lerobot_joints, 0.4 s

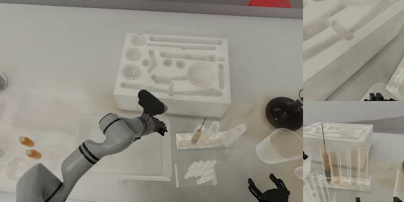R joints -49 111 -80 -112 -89 -54 103, 249 -306 149, 80 25 -55, 30 -95 -1, 66. L joints -40 -115 108 80 148 68 -185, 428 25 85, 38 -33 -86, -65 -76 0, 5. Camera 149 17 860, 44 7 -90, 11 -99 -2
{"right_j1.pos": -49.3, "right_j2.pos": 111.4, "right_j3.pos": -79.8, "right_j4.pos": -112.1, "right_j5.pos": -88.7, "right_j6.pos": -53.8, "right_j7.pos": 103.3, "right_grip.pos": 100, "left_j1.pos": -40.4, "left_j2.pos": -115.4, "left_j3.pos": 107.6, "left_j4.pos": 80.0, "left_j5.pos": 147.9, "left_j6.pos": 68.0, "left_j7.pos": -185.4, "left_grip.pos": 8}

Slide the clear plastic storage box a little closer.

{"right_j1.pos": -49.3, "right_j2.pos": 111.4, "right_j3.pos": -79.8, "right_j4.pos": -112.1, "right_j5.pos": -88.7, "right_j6.pos": -53.8, "right_j7.pos": 103.3, "right_grip.pos": 100, "left_j1.pos": -41.4, "left_j2.pos": -114.2, "left_j3.pos": 109.0, "left_j4.pos": 79.3, "left_j5.pos": 146.6, "left_j6.pos": 66.8, "left_j7.pos": -186.7, "left_grip.pos": 7}
